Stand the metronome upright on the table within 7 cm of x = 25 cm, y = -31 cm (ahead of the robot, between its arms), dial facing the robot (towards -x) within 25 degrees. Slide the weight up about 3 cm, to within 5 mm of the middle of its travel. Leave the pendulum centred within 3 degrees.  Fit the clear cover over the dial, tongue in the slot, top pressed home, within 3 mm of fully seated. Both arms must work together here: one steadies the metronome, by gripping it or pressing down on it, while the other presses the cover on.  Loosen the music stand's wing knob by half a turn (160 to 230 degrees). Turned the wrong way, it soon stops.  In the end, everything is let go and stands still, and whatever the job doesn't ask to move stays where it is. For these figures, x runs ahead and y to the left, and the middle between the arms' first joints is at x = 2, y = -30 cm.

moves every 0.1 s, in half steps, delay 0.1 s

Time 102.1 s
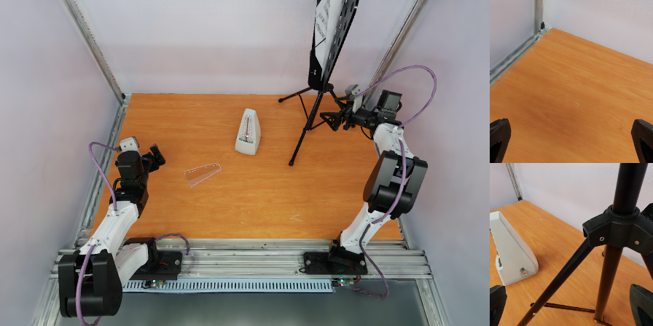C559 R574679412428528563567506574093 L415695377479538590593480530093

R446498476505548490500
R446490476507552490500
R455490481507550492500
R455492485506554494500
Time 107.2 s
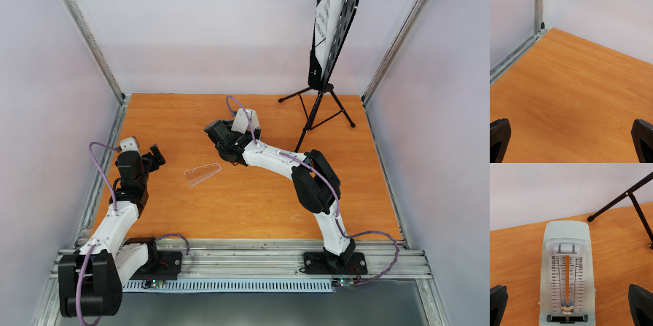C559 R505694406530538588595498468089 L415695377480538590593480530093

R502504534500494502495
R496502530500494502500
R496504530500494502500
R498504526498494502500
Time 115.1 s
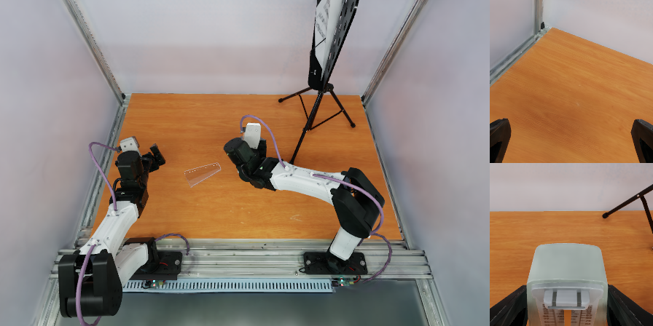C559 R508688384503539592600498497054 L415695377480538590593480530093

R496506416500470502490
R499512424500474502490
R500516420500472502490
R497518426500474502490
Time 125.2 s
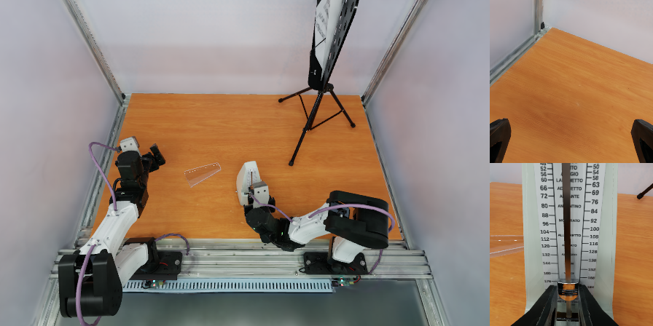C559 R509713351475527593597499526015 L415695377480538590593480530093

R498472506
R497472508
R497470508
R497470508
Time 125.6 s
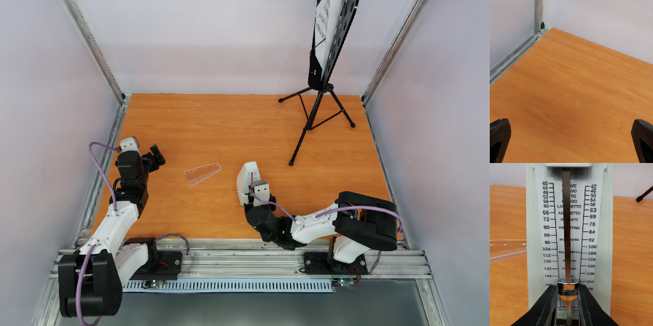C559 R509710351475527593597500526015 L415695377480538590593480530093

R497470508
R497478508
R498484506
R498490506
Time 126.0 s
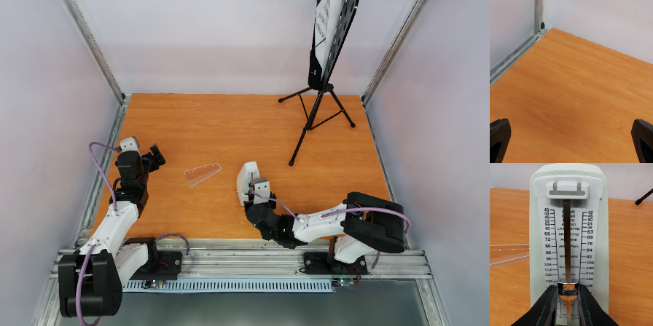C559 R509707351475527593597500526015 L415695377480538590593480530093

R498490506
R498490506
R498490506
R498490504
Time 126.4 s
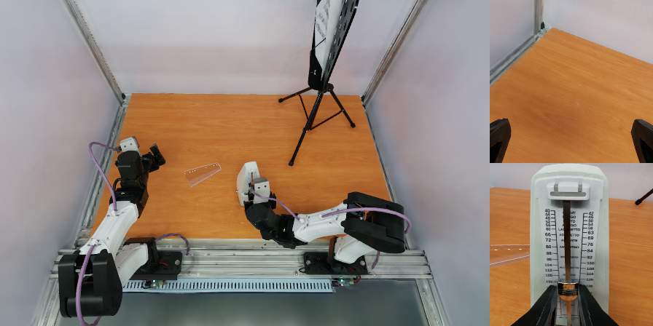C559 R509707351475527593597500526015 L415695377480538590593480530093

R498492504
R498494502
R498496502
hold
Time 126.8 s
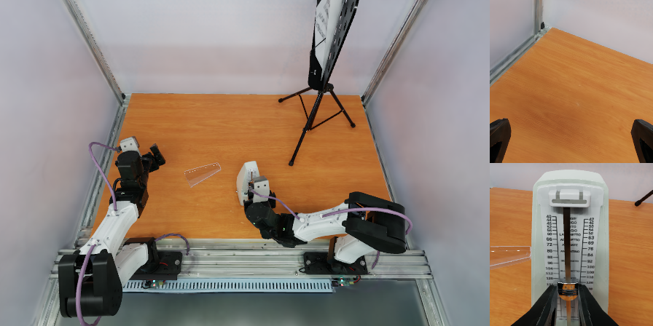C559 R509706352475527593597499526015 L415695377480538590593480530093

hold
hold
R500498500500500500516
R500498500500500500516
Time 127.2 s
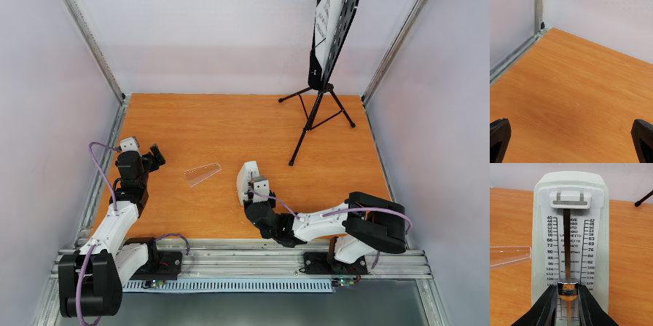C559 R509706352475527593597499526017 L415695377480538590593480530093

R500500500500500500512
R502504498
R502506498
R502506498
R502506498
R502506498
R505502486
R508500474
R510500473
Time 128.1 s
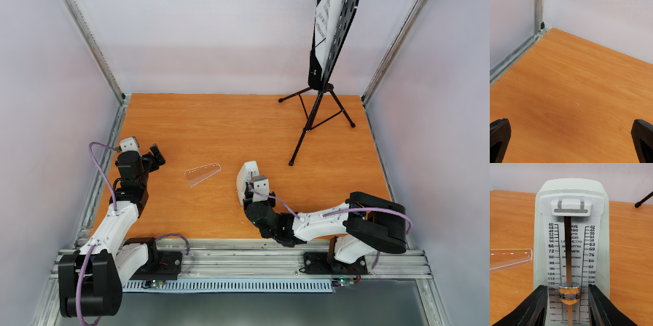C559 R509705352475526593597500526030 L415695377480538590593480530093

R512498471500502498510
R516504475498504496510
R518506475498504496507
R518504477
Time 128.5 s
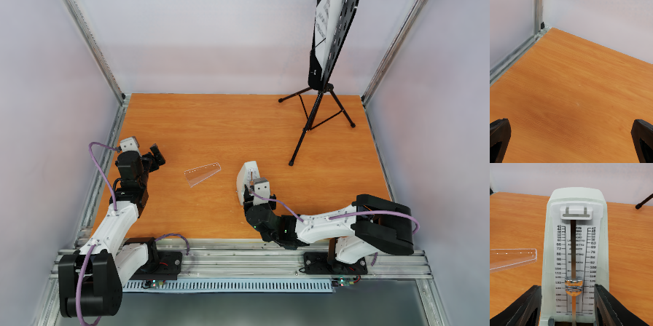C559 R509703349474526593596500527039 L415695377480538590593480530093

R517502479
R515502479
R515504481498504496500
R513506487
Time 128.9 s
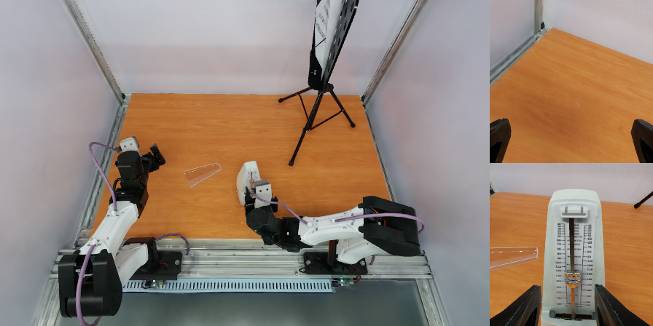C559 R509701346474526593596501527039 L415695377480538590593480530093

R511506493
R508506495
R506504494
R506502494
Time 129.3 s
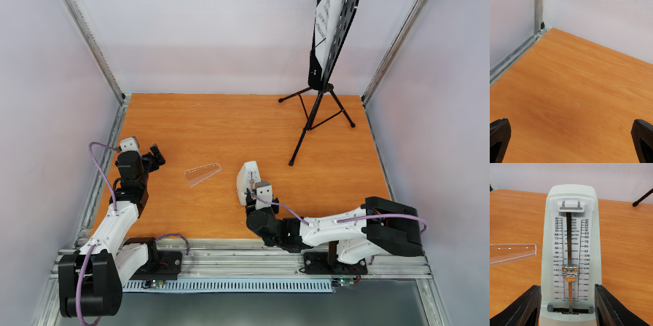C559 R510702345475527593597500526039 L415695377480538590593480530093

R504502496
R504500498
R502500498
hold
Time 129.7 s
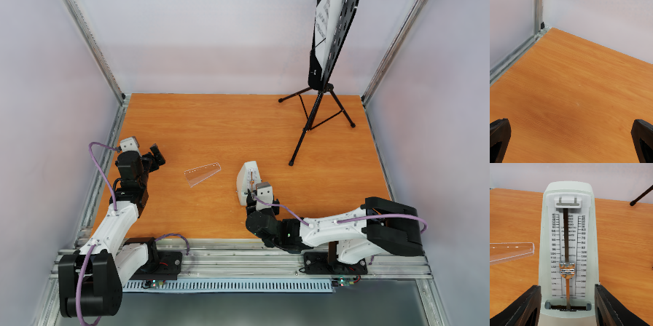C559 R511702345476527593597499525039 L415695377480538590593480530092

hold
hold
hold
R502482494500490500512 L508502505494506504500
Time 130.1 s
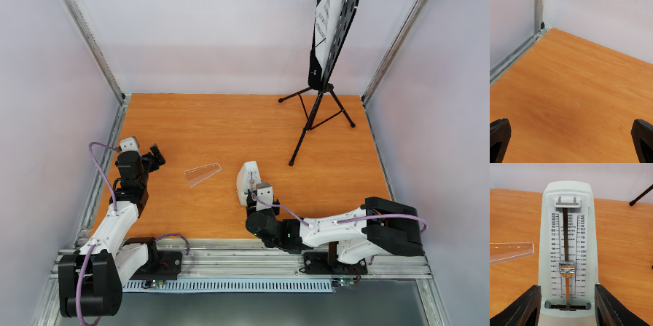C559 R511702345476527593597499525039 L415695377480538590593480530092

R505466488500482500512 L516504507487510507500
R508444476500468500527 L527508514477518514500
R510440467500454494520 L535506518471524520500
R506472470499460486513 L531504514475522516500
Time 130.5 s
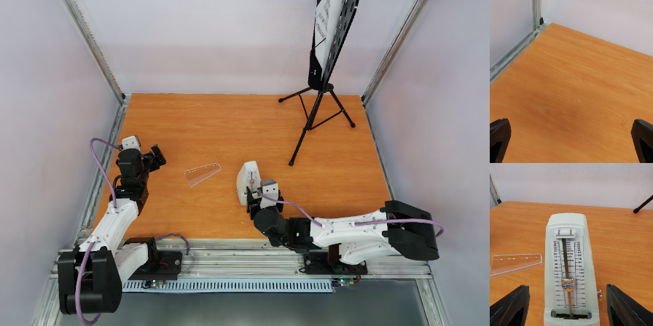C559 R512693343469523592595506530063 L416696378481542589595484528092

R500480470499454480520 L533510510471524518500
R494488470498450474519 L536518506467526520500
R494482470498442474516 L543520511462530523500
R496464472499440482505 L547520509460534525500
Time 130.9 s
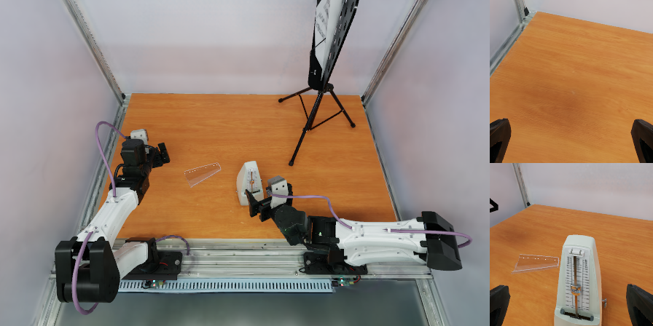C559 R514684339452523585588505548089 L420696381487552585598494518092

R488458473501436484500 L546524505458536525500
R476464472501432484500 L546526499458536525500
R472468472501430484500 L546530495458538525500
R470470468501426486500 L547532491458538525500
